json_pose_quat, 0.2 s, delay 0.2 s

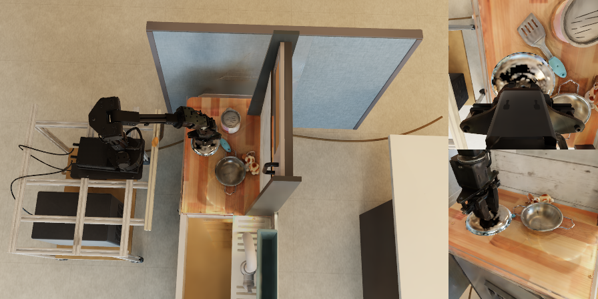R 239 64 84, 0 -1 -100, 100 6 -1, 16. Camera 333 -344 1420, -2 28 -96, 100 10 0
{"arm": {"position": [0.239, 0.064, 0.084], "rotation": [0.002, 0.687, 0.727, -0.005], "gripper": 0.016}}

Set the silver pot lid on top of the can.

{"arm": {"position": [0.283, 0.119, 0.105], "rotation": [0.004, 0.684, 0.730, 0.000], "gripper": 0.000}}
